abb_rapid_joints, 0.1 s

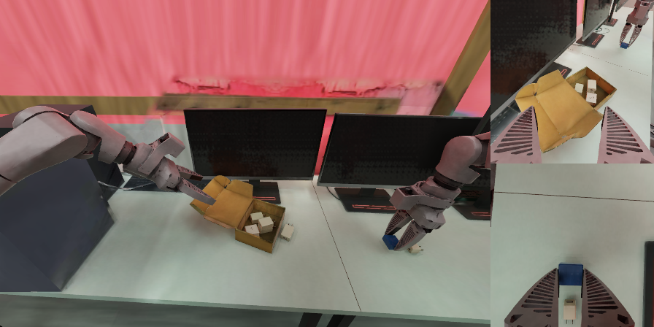R joints 73 -67 -156 -82 28 3 59, 469 -453 51, 0 14 -99, 100 1 0, 43. L joints 24 68 15 -118 -41 56 -52, 535 163 196, 34 -62 -71, -88 -48 0, 119. Base. Camera 49 24 607, 84 2 -54, 3 -100 1
T_ROB_R: MoveAbsJ [73.5,-67.0,-156.1,-81.5,27.7,3.2,58.8], vmax, fine, tool0;
T_ROB_R: g_MoveTo 43.1;
T_ROB_L: MoveAbsJ [24.3,67.7,14.7,-117.9,-41.0,56.2,-52.0], vmax, fine, tool0;
T_ROB_L: g_MoveTo 118.6;
Set_base [0.0,0.0,0.0];

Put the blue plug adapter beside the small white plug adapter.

T_ROB_R: MoveAbsJ [72.9,-66.8,-155.7,-81.2,27.6,3.4,58.7], vmax, fine, tool0;
T_ROB_R: g_MoveTo 0.0;
